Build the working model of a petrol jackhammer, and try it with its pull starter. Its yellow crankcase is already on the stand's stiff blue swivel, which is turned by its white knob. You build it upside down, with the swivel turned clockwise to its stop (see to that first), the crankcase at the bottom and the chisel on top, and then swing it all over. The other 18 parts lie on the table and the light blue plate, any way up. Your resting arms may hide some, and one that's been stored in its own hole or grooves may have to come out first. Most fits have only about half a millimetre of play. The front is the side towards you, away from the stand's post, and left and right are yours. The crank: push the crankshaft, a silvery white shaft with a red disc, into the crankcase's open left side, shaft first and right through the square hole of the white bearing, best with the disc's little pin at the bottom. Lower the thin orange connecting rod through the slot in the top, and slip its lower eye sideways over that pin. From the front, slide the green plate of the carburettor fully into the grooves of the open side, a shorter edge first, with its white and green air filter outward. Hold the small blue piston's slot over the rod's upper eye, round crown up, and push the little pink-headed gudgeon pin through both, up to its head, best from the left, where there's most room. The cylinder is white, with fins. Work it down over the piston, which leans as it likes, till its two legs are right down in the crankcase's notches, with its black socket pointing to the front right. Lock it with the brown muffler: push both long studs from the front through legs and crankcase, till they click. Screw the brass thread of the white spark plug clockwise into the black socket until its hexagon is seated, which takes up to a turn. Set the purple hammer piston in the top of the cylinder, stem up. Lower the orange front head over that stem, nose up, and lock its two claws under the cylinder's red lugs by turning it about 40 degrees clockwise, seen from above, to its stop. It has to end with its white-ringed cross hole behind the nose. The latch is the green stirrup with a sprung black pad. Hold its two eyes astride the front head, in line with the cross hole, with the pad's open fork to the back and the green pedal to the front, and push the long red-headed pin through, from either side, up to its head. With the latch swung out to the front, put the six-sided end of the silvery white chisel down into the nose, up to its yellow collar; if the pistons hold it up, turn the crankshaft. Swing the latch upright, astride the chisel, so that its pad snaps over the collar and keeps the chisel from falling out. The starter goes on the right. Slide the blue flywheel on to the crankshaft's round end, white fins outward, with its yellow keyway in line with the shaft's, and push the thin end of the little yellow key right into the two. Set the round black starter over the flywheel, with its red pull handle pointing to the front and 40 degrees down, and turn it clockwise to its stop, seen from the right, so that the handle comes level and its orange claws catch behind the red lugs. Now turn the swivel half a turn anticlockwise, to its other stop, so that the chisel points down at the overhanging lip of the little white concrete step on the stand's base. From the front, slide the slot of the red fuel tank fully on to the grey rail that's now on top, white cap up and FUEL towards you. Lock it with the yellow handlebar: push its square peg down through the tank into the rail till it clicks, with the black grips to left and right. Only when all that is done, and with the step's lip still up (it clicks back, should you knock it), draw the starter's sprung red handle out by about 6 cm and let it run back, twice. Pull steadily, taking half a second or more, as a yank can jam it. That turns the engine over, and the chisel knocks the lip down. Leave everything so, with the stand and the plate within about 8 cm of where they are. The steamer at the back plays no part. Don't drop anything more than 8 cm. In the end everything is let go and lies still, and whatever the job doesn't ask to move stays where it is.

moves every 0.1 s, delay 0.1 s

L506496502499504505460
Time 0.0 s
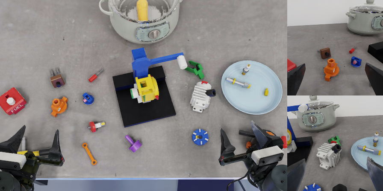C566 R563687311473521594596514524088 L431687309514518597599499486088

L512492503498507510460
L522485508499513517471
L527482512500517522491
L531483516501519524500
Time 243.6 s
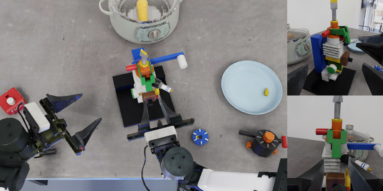C566 R505670325476500597597498524033 L468664316578513561562498422080

R497502514500500500500
R497502508
R497500506
R497500507
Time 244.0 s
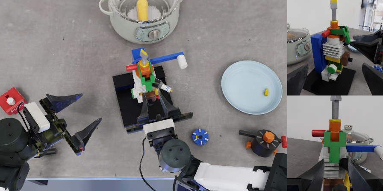C566 R505670329477500597597498523033 L468664316578513561562498422080

R497501508
R497502506
R497502505
R497502506
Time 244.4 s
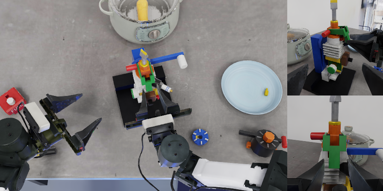C566 R504670332477499597597498523033 L468664316578513561562498422080

R498502504
R498502502
R498502500500499499466
R499502500500499499466
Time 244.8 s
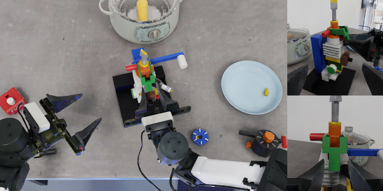C566 R504670333477500597597498523027 L468664316578513561562498422080

R499502500500499500480
R499502500500499500485
R499501500500500500485
R500501499500500500485
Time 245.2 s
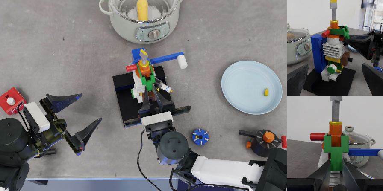C566 R504670333477499597597498523015 L468664316578513561562498422080

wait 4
R500497498495500498490
R500492497489500497490
R500489497485500496490
R500489497484500497490
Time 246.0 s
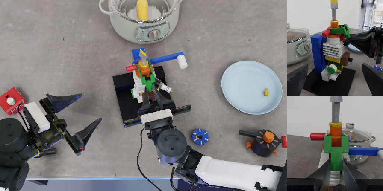C566 R504668332476511597597496524015 L468664316578513561562498422080

R500486498484501497490
R499484499484501498490
R499481500483501498490
R500479502483501499490
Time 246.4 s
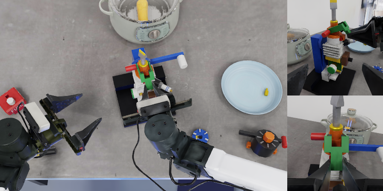C566 R503665331478531593597495524015 L468664316578513561562498422080

R500477505482501499490
R499475507483502499490
R498474510483502500490
R497473512484502501490
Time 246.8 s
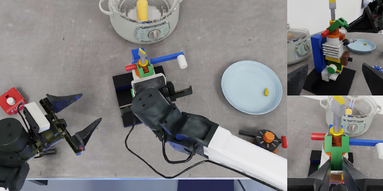C566 R503661332482556581597494525015 L468664316578513561562498422080

R497474514487502501490
R496475517491503502490
R496477517496503503490
R495478518499503504490
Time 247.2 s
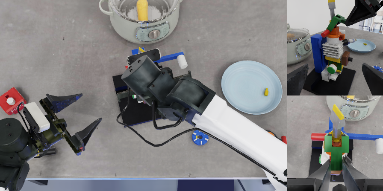C566 R503657333487577563596495527015 L468664316578513561562498422080

R496480517504503504490
R496482516507503505490
R496482516509503505490
R496482516509503505490
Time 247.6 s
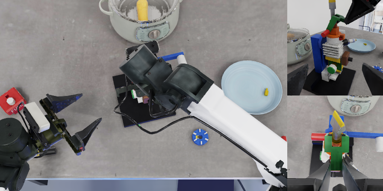C566 R503657334487579560596495527015 L468664316578513561562498422080

R496482516509503505490
R496482516509503505490
R496482516509503505490
R496482516509503505490
R497487513516503507490
R497491509522503508490
R497492506526503509490
R498493504526503508490
R497487508515502506490
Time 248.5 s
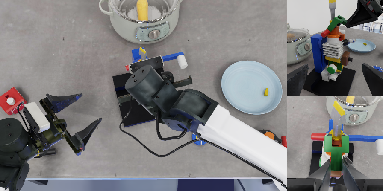C566 R503660332483563576597496525015 L468664316578513561562498422080

R497480511503502503490
R496476514494502502490
R495474518491503502490
R495474520493503502490
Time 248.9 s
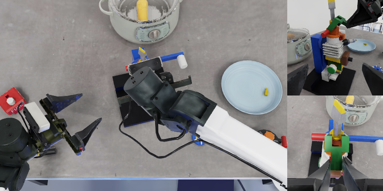C566 R503658333486573567596494526015 L468664316578513561562498422080

R495475522496503503490
R494477522499503504490
R494478522502504504490
R494480521507504505490
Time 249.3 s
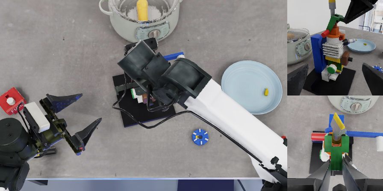C566 R503656334489582556596495527015 L468664316578513561562498422080

R495481521510504506490
R495482521511503506490
R495482521511503506490
R494482521511503506490
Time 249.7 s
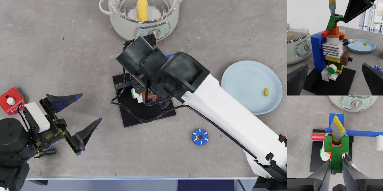C566 R503656334489583554596495527015 L468664316578513561562498422080

R494482521511504505490
R495481521511503505490
R495481520511503506490
R495482521511503506490
R494482521511503506490
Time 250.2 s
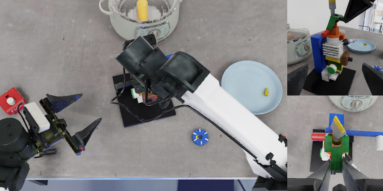C566 R503656334489583554596495527016 L468664316578513561562498422080

R494482521511504505490
R494482521511504505490
R496486516518503507490
R497491511526503509490
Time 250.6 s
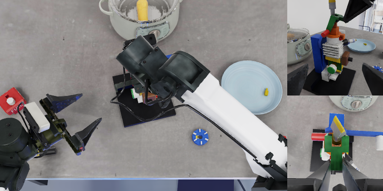C566 R503656334489583555596495527016 L468664316578513561562498422080

R497493508529503509490
R498493505529503509490
R497486509516503506490
R496479513503502503490
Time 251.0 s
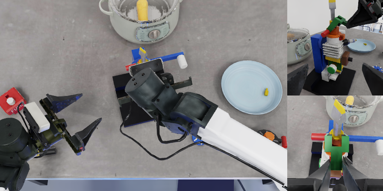C566 R503659332484565574597494525016 L468664316578513561562498422080

R495476517494502502490
R494474520492503502490
R494475522494504503490
R494476524497504503490
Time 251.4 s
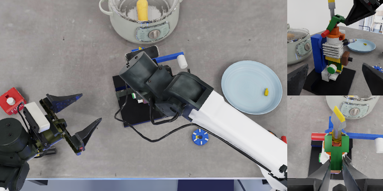C566 R503657333488578562596494527016 L468664316578513561562498422080

R494478524501503504490
R494480524504503504490
R494483522507503505490
R495484521509503505490
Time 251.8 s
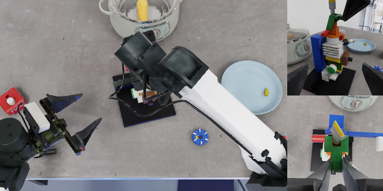C566 R502655335490585552596495526016 L468664316578513561562498422080

R495485520509503505490
R495485520510503504490
R495486520510503504490
R495486520510503504490
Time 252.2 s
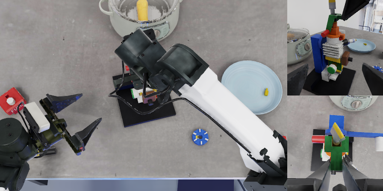C566 R502654335490585552596496526016 L468664316578513561562498422080

R495486520510503504490
R495486520510503504490
R496488516508503503514
R497491512506502503514
R498494508504501502511
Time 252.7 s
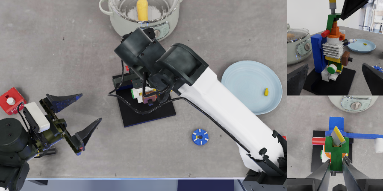C566 R501653338488582556597497525027 L468664316578513561562498422080

R502501498
R503502496498500499500
R503502495498499499500
R503503494497499498500
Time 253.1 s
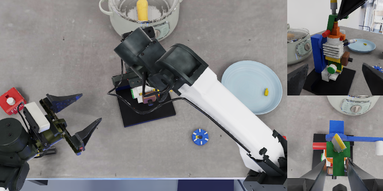C566 R501654337489583554597496526028 L468664316578513561562498422080

R502502496
R501500498
hold
hold
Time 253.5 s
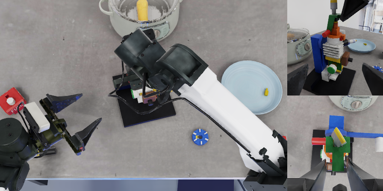C566 R502655335490585552596495526028 L468664316578513561562498422080

hold
hold
hold
R502488491
R504476482500501500500
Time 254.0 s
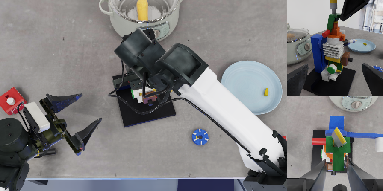C566 R502653335490585552596495527028 L468664316578513561562498422080

R505493477499509500500
R507519477497517498500
R508535481498519498540
R509534486500518499540
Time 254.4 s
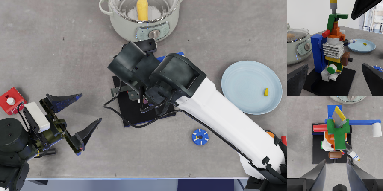C566 R504657325499587550599493514041 L468664316578513561562498422080

R508528491503516501529
R509528491504515501509
R511529489504514501500
R512530489504514501500
